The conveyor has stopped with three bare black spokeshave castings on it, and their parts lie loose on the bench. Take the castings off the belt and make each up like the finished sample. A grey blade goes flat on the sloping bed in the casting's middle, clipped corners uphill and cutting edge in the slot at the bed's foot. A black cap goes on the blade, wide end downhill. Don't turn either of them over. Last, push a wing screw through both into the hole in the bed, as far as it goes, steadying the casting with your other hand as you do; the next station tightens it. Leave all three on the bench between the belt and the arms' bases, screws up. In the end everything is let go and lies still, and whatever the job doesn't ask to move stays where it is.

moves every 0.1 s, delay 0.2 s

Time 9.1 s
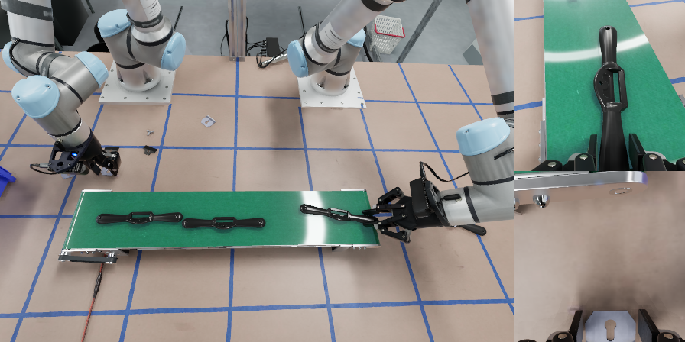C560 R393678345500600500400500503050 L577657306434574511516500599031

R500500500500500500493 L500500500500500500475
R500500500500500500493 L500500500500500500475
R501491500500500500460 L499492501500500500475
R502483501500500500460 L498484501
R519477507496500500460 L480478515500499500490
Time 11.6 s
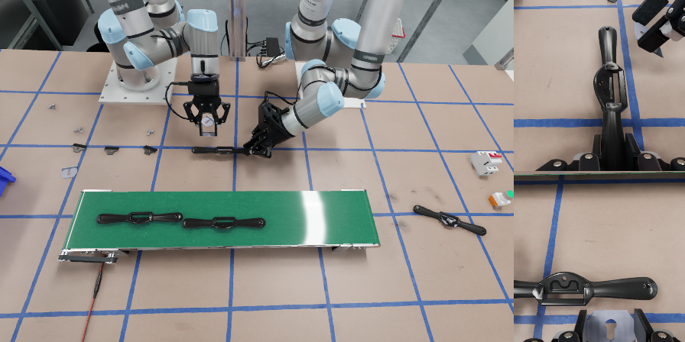C560 R471663374501583444400500498043 L497671366433574498498500600024

R516497505496500500490 L497509504
R509498502 L499505502
R505498501 L499503502
R503499500 L500502502
L500501502
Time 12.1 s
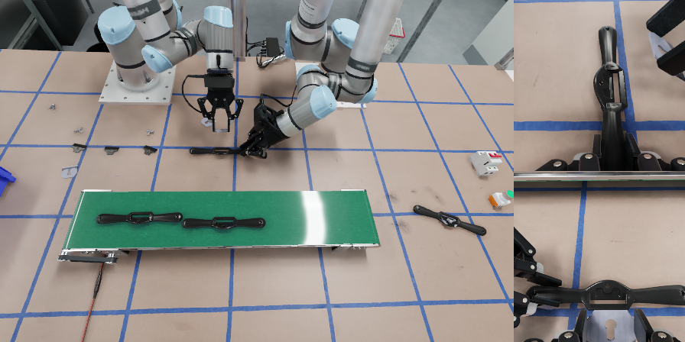C560 R479662377501579439400500497043 L495675368433574498497500600024

hold
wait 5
R499502497500499499490
R499504494500498498490
R499507487501497496490
R499511482501496495490
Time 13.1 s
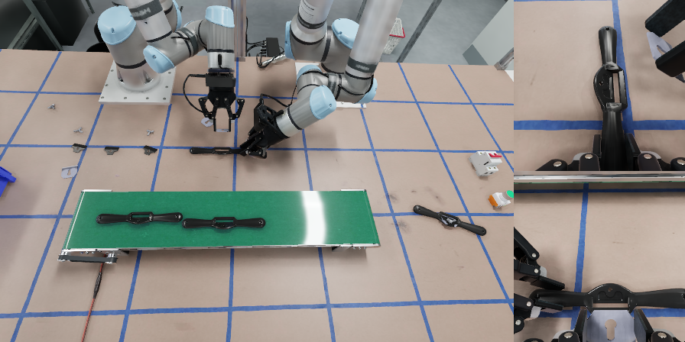C560 R479661377501579438400500497043 L495675368433574498497500600024

R499513478501495494490
R499515476501495493490
R499516474501495493490
R499518474501495493490
R499518477500496494490
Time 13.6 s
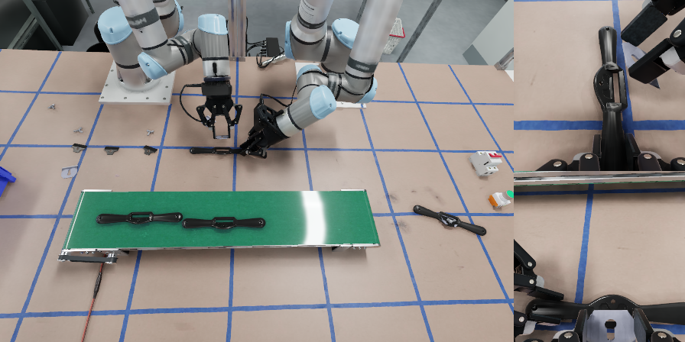C560 R479664371508579439400505493043 L495675368433574498497500600024

R499518481500497496490
R499515487
R499511491
R498507495500501502490
R498505497500503504490
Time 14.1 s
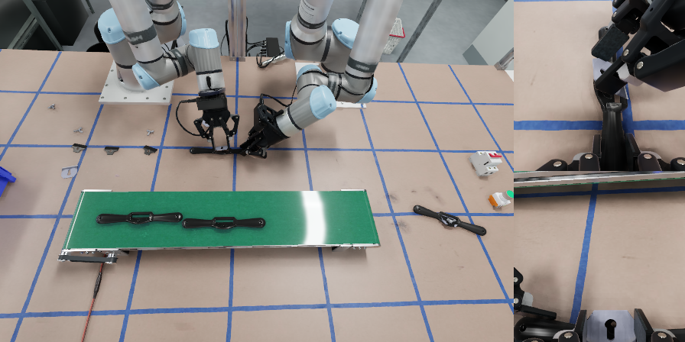C560 R479670365515579440401510489043 L495675368433574498497500600024

R498503497500505506490
R498504498500506509490
R500505497500506509490
R500505496500506508490
R500504497500505506490
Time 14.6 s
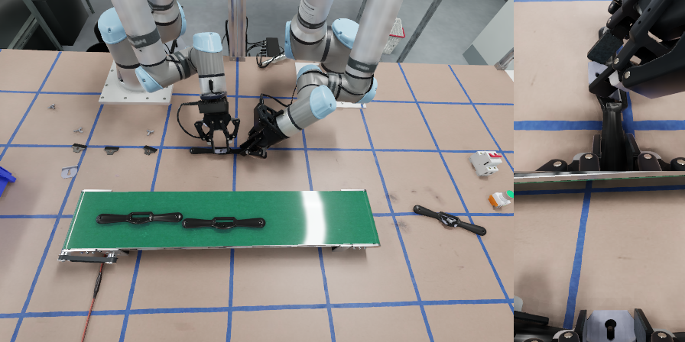C560 R479671364509579440400506493043 L495675368433574498497500600024

R500503498500503504490
R501502499500502502490
hold
hold
hold
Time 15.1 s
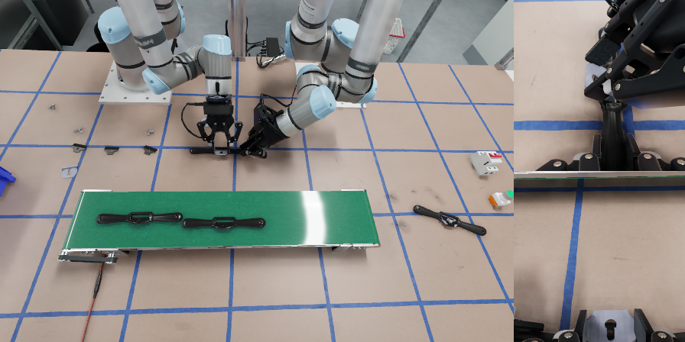C560 R479672363502579439400500497043 L495675368433574498497500600024

hold
hold
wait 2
R500500500500500500514
R500500500500500500512
R500500500500500500512
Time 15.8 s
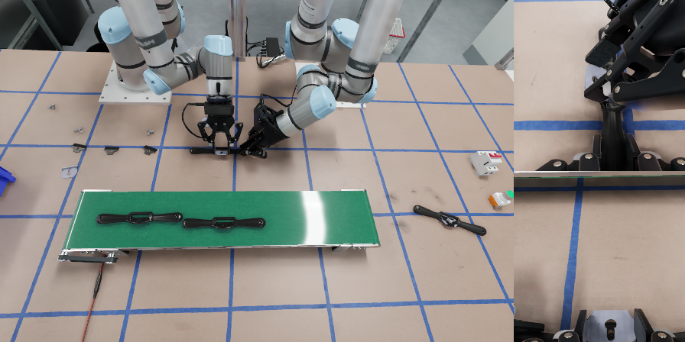C560 R479672363501579439400500497043 L495675368433574498497500600024

R500500500500500500512
R500494504500500500512
R499487508
R483481511505503498500
R466477514510505497500
